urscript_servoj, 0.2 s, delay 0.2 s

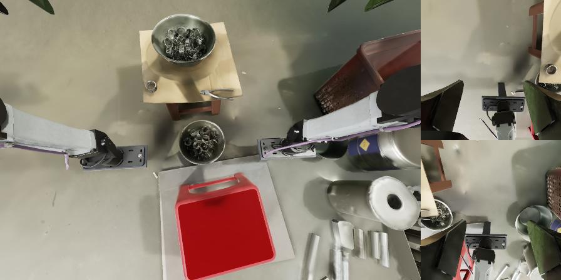R joints -11 84 110 -88 -6 -10, 270 -349 500, 48 2 -88, 1 -100 -1, 87. L joints 11 85 110 -87 4 10, 275 356 494, 46 1 -89, 0 -100 -1, 87. Camera -94 7 740, 25 -6 -97, -7 -100 4
servoj([-0.1910, 1.4722, 1.9235, -1.5300, -0.1122, -0.1750]) # right
rq_move(0) # right
servoj([0.1927, 1.4909, 1.9159, -1.5183, 0.0755, 0.1706]) # left
rq_move(0) # left

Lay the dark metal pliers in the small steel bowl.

servoj([-0.0357, 1.3480, 1.7097, -1.4166, -0.1375, -0.2183]) # right
rq_move(108) # right
servoj([0.0566, 1.3674, 1.6732, -1.3868, 0.0389, 0.0502]) # left
rq_move(86) # left
